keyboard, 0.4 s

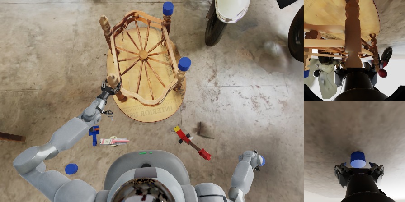R 802 1362 -8, 61 79 -3, 6 -1 100, 96. L -214 1070 499, 36 26 90, -93 1 37, 74. Camera 1426, 2 95 31, 100 -2 0

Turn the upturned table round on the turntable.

L> a5 f1 w3 x2
